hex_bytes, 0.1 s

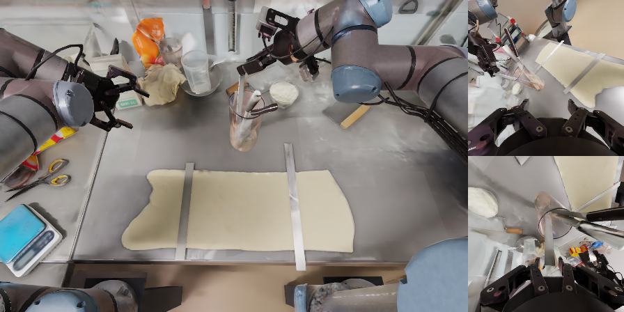R 35 452 497, -68 68 27, -54 -22 -81, 46. L -239 501 386, 69 72 5, -53 55 -65, 87. Camera 753, 1 89 46, 100 -1 0

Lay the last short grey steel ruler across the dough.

7FF7FD817800800800844800800800800800800002
